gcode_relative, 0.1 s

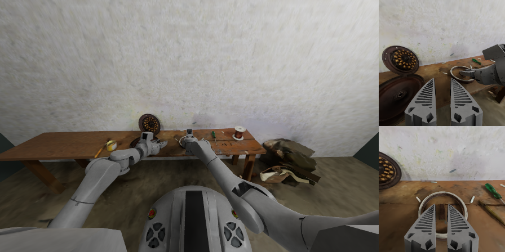R 577 32 40, 83 6 -56, 6 -100 -2, 37. L 464 212 125, 88 -26 -41, -29 -96 -1, 49. Base. Camera -126 22 594, 86 0 -50, 0 -100 -1

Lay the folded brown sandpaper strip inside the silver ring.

T1 G91 G1 X-10.9 Y1.0 Z15.7 A0.0 B-1.7 C0.1 S38.2
T2 G91 G1 X0.0 Y0.0 Z0.0 A0.0 B0.0 C0.0 S49.6
